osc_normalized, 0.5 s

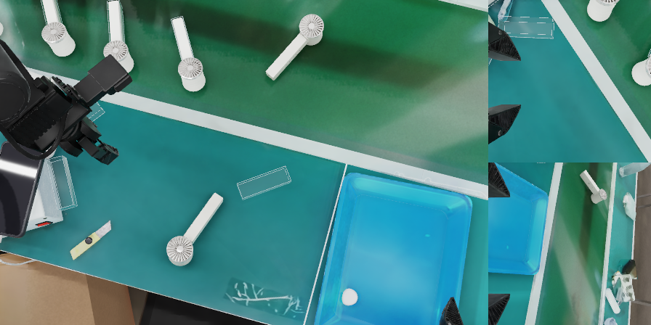R 259 -335 218, 77 21 -60, 24 -97 -2, 108. L 345 346 129, 8 -6 -100, -55 -84 1, 57. Camera 211 39 1013, 18 5 -98, 26 -97 0

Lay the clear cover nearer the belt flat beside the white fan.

[0.000, 0.000, 0.000, 0.000, 0.000, 0.000, -1.00, 0.203, 0.437, -0.277, 0.041, 0.070, -0.046, -0.07]
